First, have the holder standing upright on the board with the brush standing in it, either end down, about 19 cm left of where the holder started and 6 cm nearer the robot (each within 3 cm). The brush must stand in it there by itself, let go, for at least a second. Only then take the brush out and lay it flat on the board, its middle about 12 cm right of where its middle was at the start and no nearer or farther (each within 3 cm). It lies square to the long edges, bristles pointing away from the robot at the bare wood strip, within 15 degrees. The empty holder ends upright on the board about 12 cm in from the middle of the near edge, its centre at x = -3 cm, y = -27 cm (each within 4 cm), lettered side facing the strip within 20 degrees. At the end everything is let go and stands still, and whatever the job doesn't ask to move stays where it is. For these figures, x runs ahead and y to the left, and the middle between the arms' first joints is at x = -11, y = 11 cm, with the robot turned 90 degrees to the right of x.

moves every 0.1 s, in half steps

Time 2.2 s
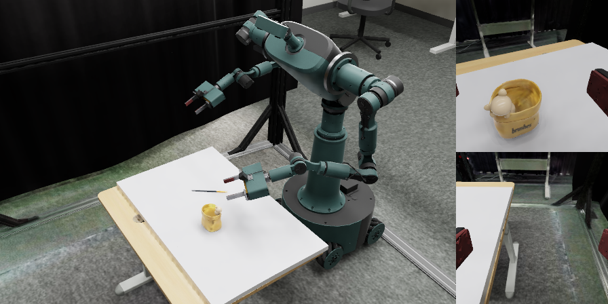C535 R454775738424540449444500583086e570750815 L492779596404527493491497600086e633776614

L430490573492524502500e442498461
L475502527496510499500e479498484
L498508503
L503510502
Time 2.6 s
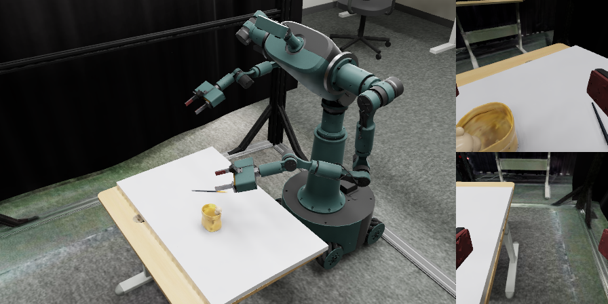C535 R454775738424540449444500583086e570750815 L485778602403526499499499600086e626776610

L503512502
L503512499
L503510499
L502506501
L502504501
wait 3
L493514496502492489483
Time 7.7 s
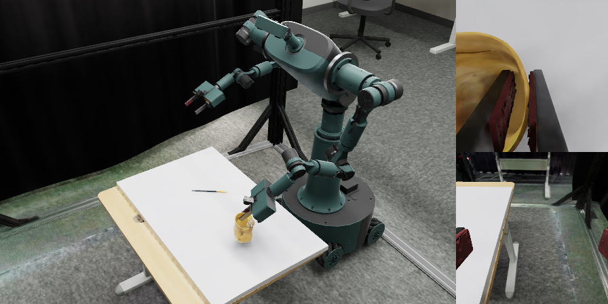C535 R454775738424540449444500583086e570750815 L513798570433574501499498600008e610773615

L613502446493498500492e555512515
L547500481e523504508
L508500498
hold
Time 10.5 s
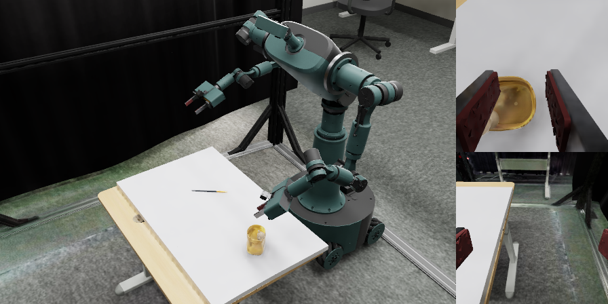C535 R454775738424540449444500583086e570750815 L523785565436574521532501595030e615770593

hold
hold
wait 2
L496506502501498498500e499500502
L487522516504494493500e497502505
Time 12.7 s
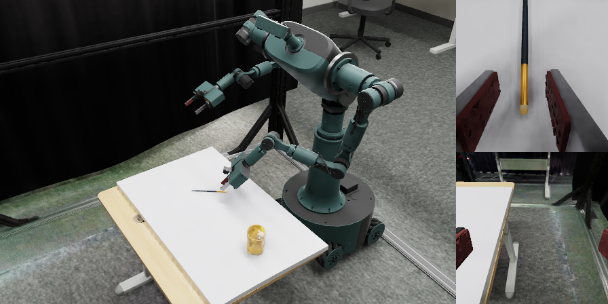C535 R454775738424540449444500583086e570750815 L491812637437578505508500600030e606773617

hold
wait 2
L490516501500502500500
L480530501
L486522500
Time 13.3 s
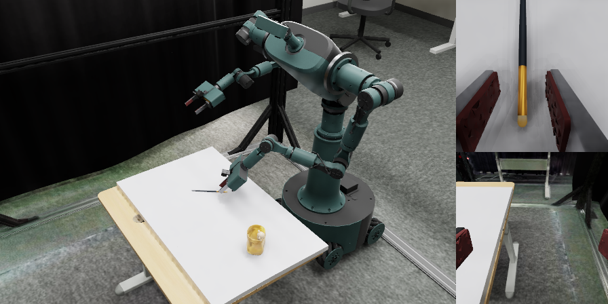C535 R454775738424540449444500583086e570750815 L489816638437578505509500600030e605772617

L493516500e502500523
L496524499e505500525
L499520502
L499510502
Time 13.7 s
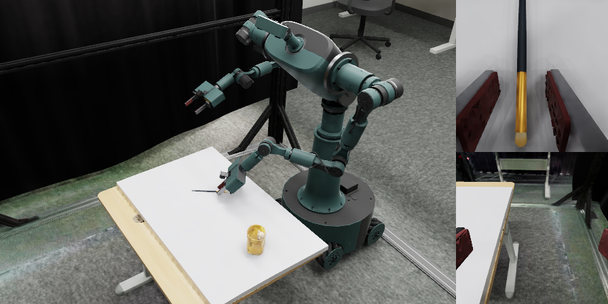C535 R454775738424540449444500583086e570750815 L487819638436577506508500600030e605772620

L500504500500500500470
L501502498500500500470
L502502501500500500484
L502502501500500500495
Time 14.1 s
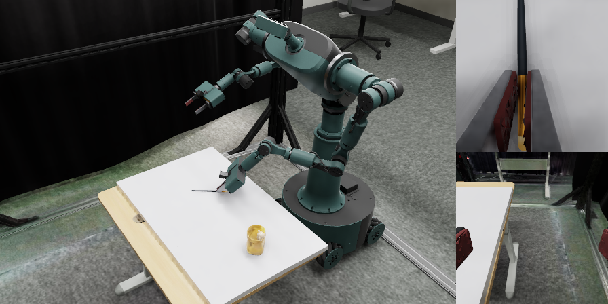C535 R454775738424540449444500583086e570750815 L487818638436576506509500600006e605772620

L500500500500500500495
L500500500500500500495
L500480500
L500460500
L500472500e497498515
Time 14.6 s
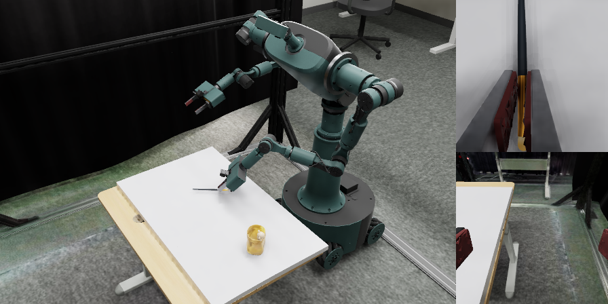C535 R454775738424540449444500583086e570750815 L488815638437577506508500600005e605772620

L500492500e502500516
hold
hold
hold
L500498493496502499495e498500499
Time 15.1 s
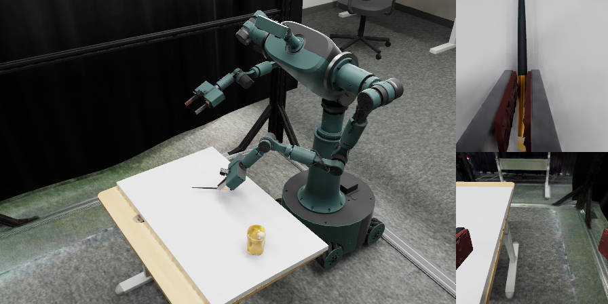C535 R454775738424540449444500583086e570750815 L488814638437577506509500600005e605772622

L501494469487504498495e495498497
L506488441476504493495e491498496
L509480415465504491495e486496493
L516470393458506487495e484494492
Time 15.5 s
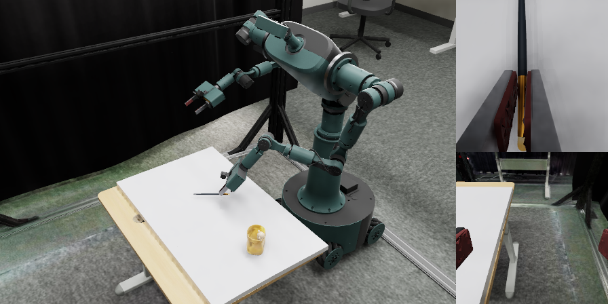C535 R454775738424540449444500583086e570750815 L490812624442581491514520597005e603771621

L525460375453506481495e479492491
L538450364451504477495e478492490
L553442360450504471495e479492488
L567434360453500466495e476490489
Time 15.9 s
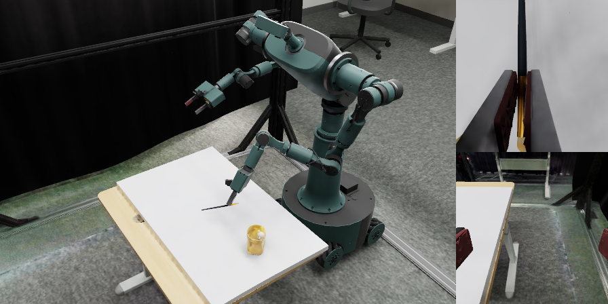C535 R454775738424540449444500583086e570750815 L500802595457582463525550583005e599770619

L580428369458498462495e476490489
L590428382464496460495e476490489
L598430400472492460495e478488490
L601432421478490461495e479490491
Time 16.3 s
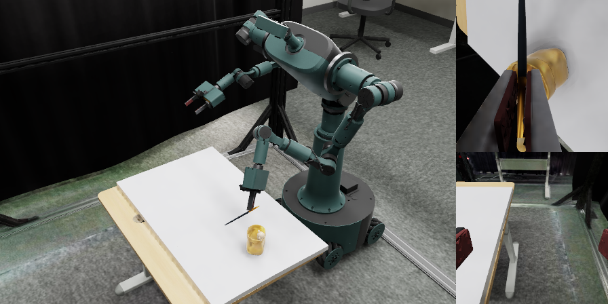C535 R454775738424540449444500583086e570750815 L520787571484579441540560570005e594767617

L598438440486490464495e482490491
L585450458492490468495e484490492
L571460473497490476495e486492493
L553470485498492482495e491494496
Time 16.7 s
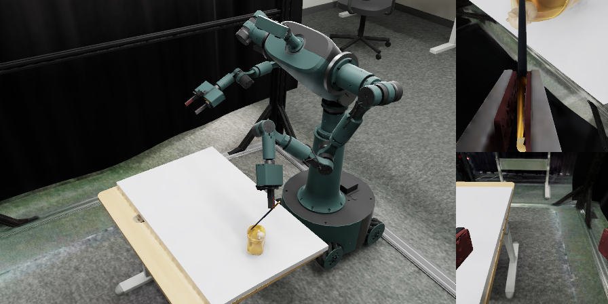C535 R454775738424540449444500583086e570750815 L535778563503577437547555569005e591766615

L530482491499496490495e494496498
L509494497e498498499
hold
hold
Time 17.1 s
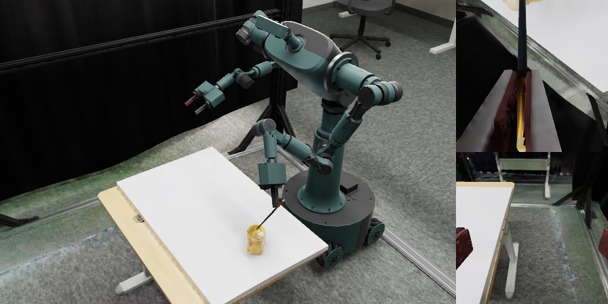C535 R454775738424540449444500583086e570750815 L539775562508577437548553570005e591766615

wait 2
L500506500
L500512500
L497532501
L496552502
L497560505
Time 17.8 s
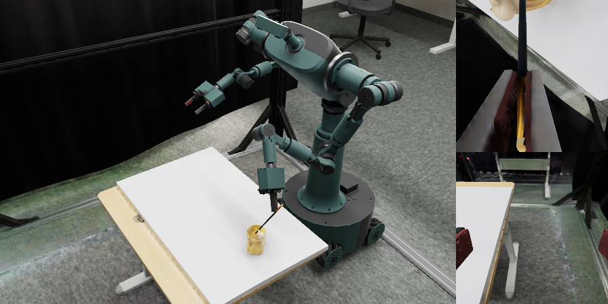C535 R454775738424540449444500583086e570750815 L538783563508577437547553570005e593767617

L497558505
L499534502
L491526499
L482528498
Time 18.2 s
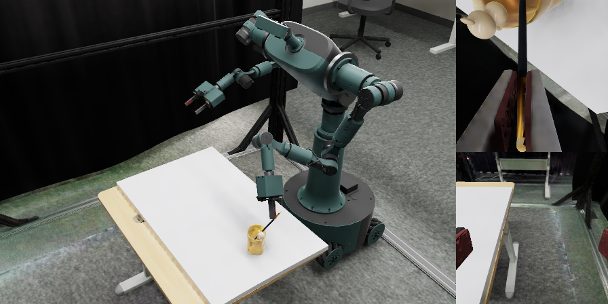C535 R454775738424540449444500583086e570750815 L537791563508577437548553570005e596768618

L481528497
L486522496
L489516498
L491512499
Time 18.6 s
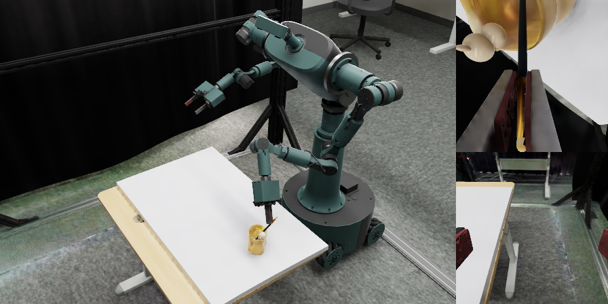C535 R454775738424540449444500583086e570750815 L534795562508577436548553570005e595768617

L494510498
L494508498
L497504501500500500533
L500500500500500500533
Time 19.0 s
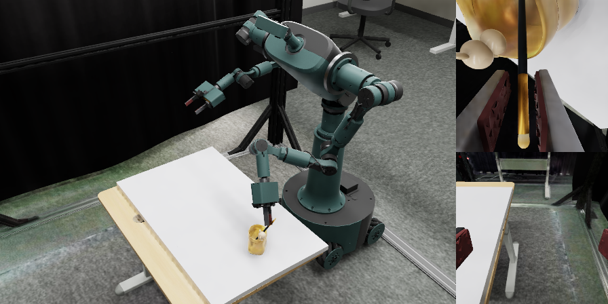C535 R454775738424540449444500583086e570750815 L534796562508577436548553570025e595768617

L500500500500500500522
hold
hold
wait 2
L499492504
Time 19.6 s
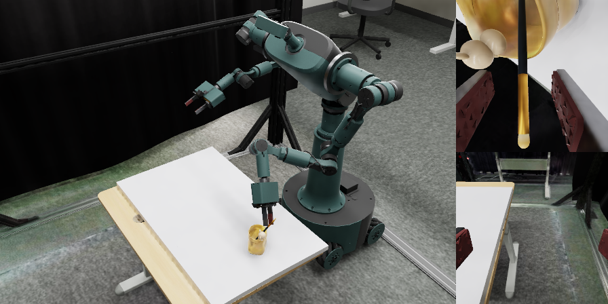C535 R454775738424540449444500583086e570750815 L534796562508577436548553570037e595768617

L499484509
L498488506
L499496502
hold
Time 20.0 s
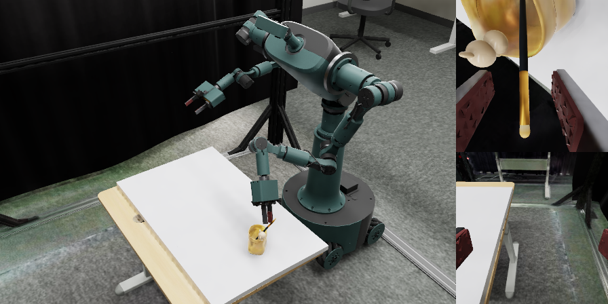C535 R454775738424540449444500583086e569750815 L533795563508577437548553570037e594767617

hold
R502500489500498500500e496504499
R507502454501490503500e482516495
R515502409500480507500e463532487
R527498369499472512500e445544482
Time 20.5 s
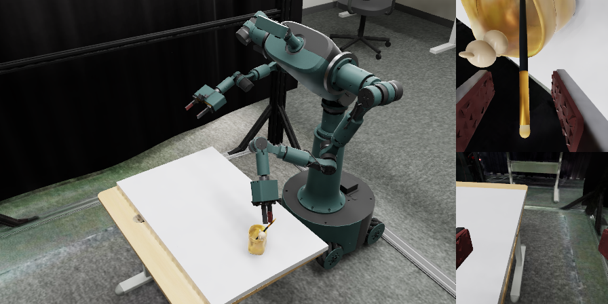C535 R456775724428537441436498577086e564754813 L533795563508577437548553570037e594767617

R540494339501464517500e427552476
R554490325504458522500e414556467
R572488320507454529500e401554461
R587490322510452535500e395548456
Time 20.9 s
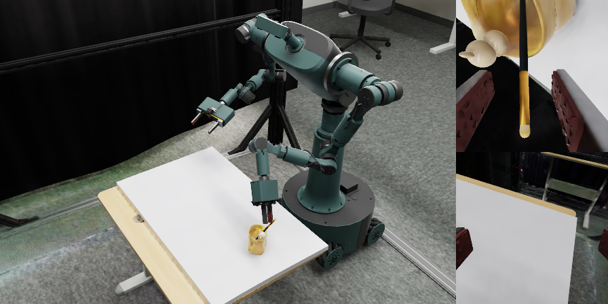C535 R470774687444529422417482553086e546765806 L533795563508577437548553570037e594767617

R597496336514452540500e391540451
R599504359516456544500e392530450
R595514383517458547500e395520452
R584524407516462549500e403510455
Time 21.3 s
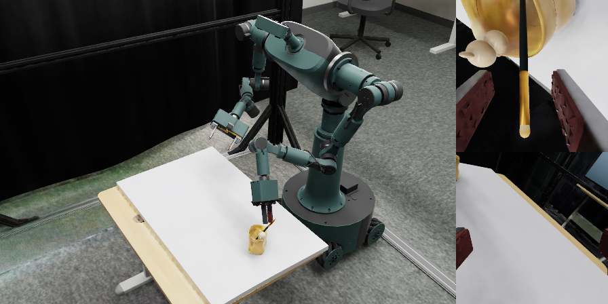C535 R490775659463523410416450521086e524771796 L533795563508577437548553570037e594767617

R569530433513468545500e416502461
R553532453512476537500e430498468
R534528470510482528500e449496476
R518516483505490518500e471498486
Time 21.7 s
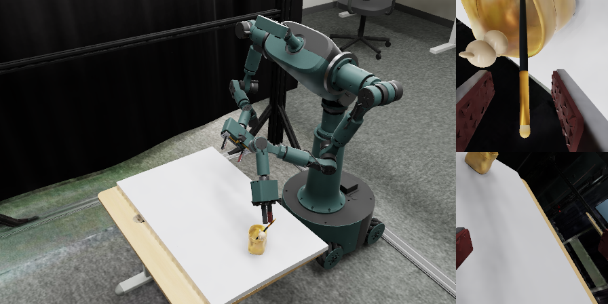C535 R501781650473523407428431504086e511771790 L533795563508577437548553570037e594767617

R506506494503496507500e489498495
hold
hold
hold
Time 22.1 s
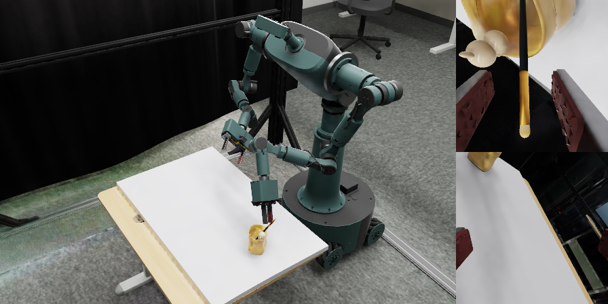C535 R501782649474523406430429502086e510771790 L533795563508577437548553570037e594767617

hold
L508502491495496497500
L518506483491490492500
L515506488493492493500
Re473494497 L507502493
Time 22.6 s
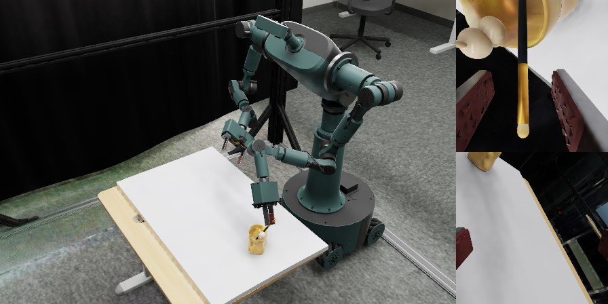C535 R501783649473523406430429502086e510771790 L535795561513574434547554570037e594767617

Re470494494 L505500496
L501500498500500500462
L500500500500500500462
L500500500499500502477
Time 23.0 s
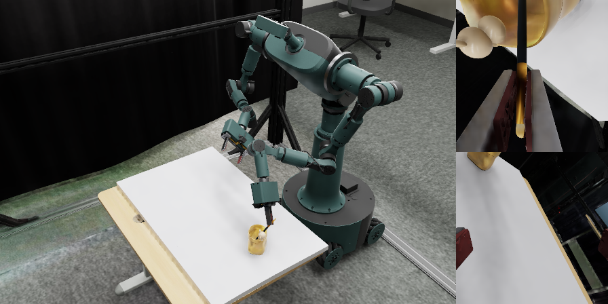C535 R501783650473524407430428502086e507770789 L535795561513574434547554570006e594767617

L500500500500500500495
L501500498500500500495
L500500500502500501495
R500500500500500500460 L505490503
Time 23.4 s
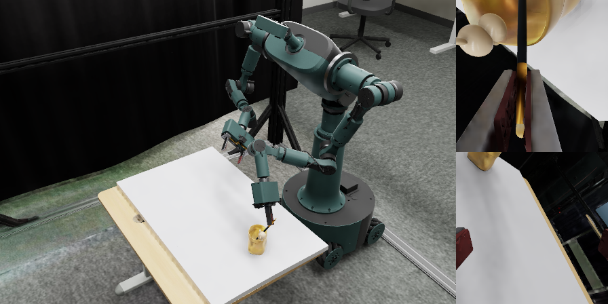C535 R501783649473523406430428502079e506770789 L536795561513574434547554570005e594767617

R500500500500500500460 L512480503
R500500500498500499468 L517478504
R500500500500500500486 L516478506
R500500500500500500493 L514476504
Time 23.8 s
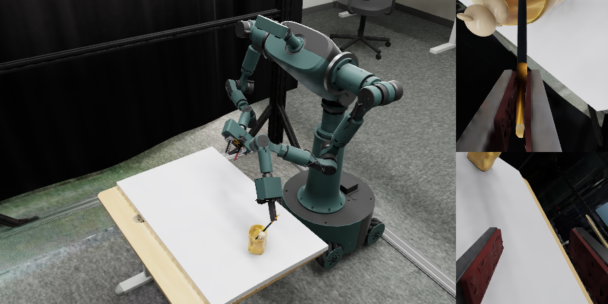C535 R501782649473523406430429502043e506770789 L538791562513574434546554570005e595768617

L514476504
Re488498497 L509486504
Re488498497 L503484502
L502476501
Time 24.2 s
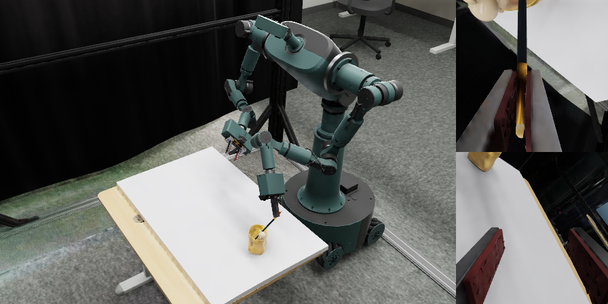C535 R501783649474523406430429502041e505770789 L540787563514574434547554570005e595768617

L502472501
L500476500
L500478500
L500480500
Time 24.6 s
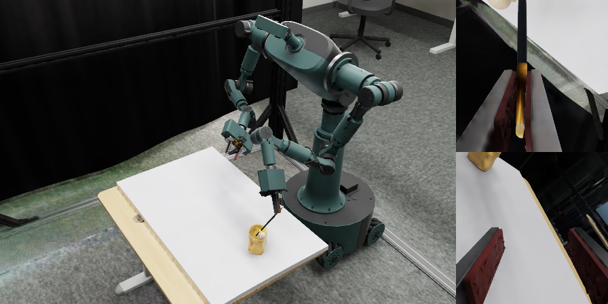C535 R501783649474523406430429502041e505770789 L541782562514574434547554570005e593767616

L500484500
L500486500
L500486500
L500486500
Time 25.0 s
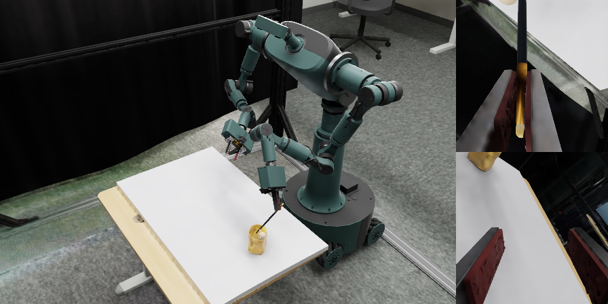C535 R501783649474523406430429502041e505770789 L541779562514574434547554570005e591766616

L500488500
L500490500
L500490500
L502490501
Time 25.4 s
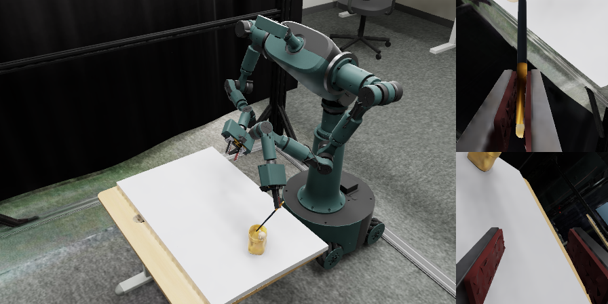C535 R501783649474523406429429502041e505770789 L541777562514574434547554570005e590766615

L501490498
L501490498
L500490500
L500490500
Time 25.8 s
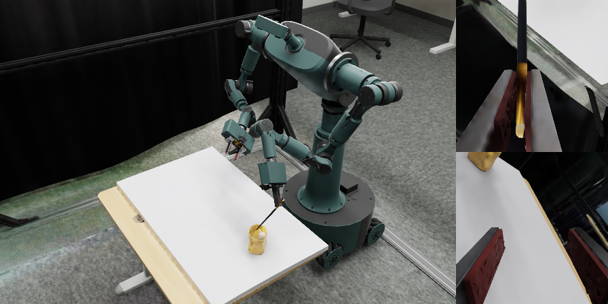C535 R501783649474523406429429502041e505770789 L541774562514574434547554570005e589765615

L500490500
L500490500
L500490500
L500492500
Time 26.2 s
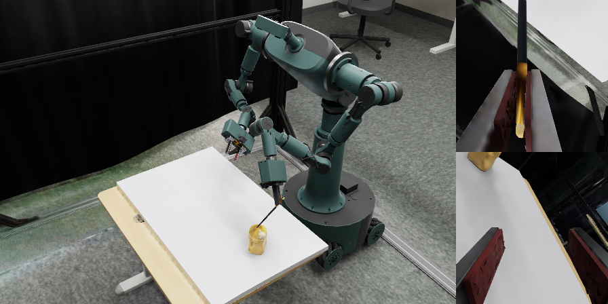C535 R501783649474523406429429502041e505770789 L541773562514574434547554570005e588764615

Le501500510
Le502500511
hold
hold
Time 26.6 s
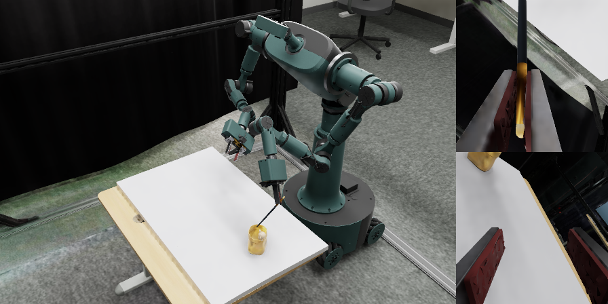C535 R501783649474523406429429502041e505770789 L541772563514574434547554570005e588764616

hold
L495504504502504501495e503502502
L477514513506514502495e503502502
L452524528515524503495e501500503
L433534547523536506495e499500504
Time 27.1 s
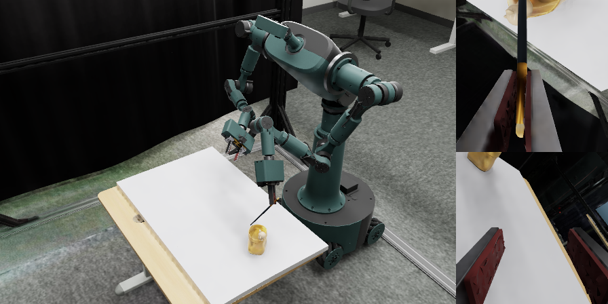C535 R501783649474523406429429502041e505770789 L535775567505579439555549568005e588764616

L417538567526546508495e501502506
L409540590529552510495e501500506
L407538611534556511495e500500507
L411530630537558513495e500500507
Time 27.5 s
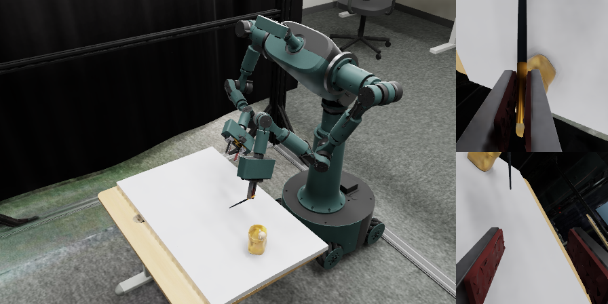C535 R501783649474523406429429502041e505770789 L515784587478590462576540552005e588764617

L419520643538556516495e500500507
L433510650536554514495e500500507
L450500647534550513495e500500507
L465492635532544514495e501500506
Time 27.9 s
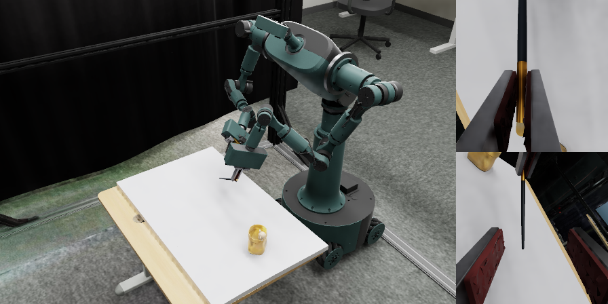C535 R501783649474523406429429502041e505770789 L502785618461592498588538530005e588764619

L478488615527536511495e502500504
L487488588521526509495e499500504
L493492550511514505495e501500503
L498496518504506501495e499500502
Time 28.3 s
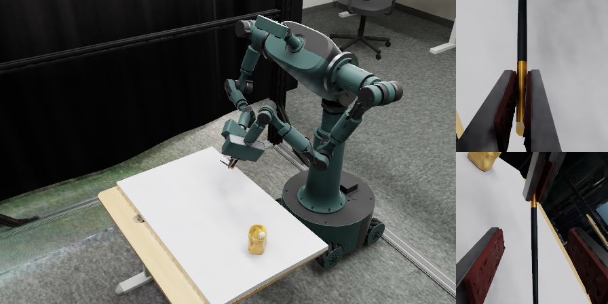C535 R501783649474523406429429502041e505770789 L500784633458589516590539520005e588764619

hold
hold
hold
hold
R487510491e496500492
